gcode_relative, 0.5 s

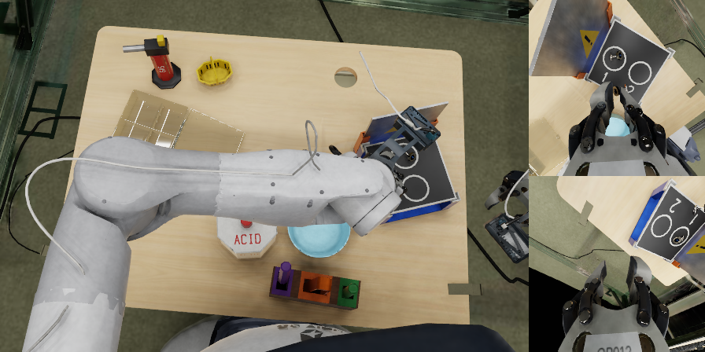R 357 -328 171, -8 23 -97, 75 66 10, 36. L 426 -150 124, 42 -37 -82, -67 -74 -1, 9. Camera 125 50 1030, 29 2 -96, 8 -100 0

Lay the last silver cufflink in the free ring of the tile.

T1 G91 G1 X0.0 Y0.0 Z0.0 A0.0 B0.0 C0.0 S36.4
T2 G91 G1 X-5.8 Y-43.4 Z-8.9 A-0.2 B-0.4 C1.1 S0.0
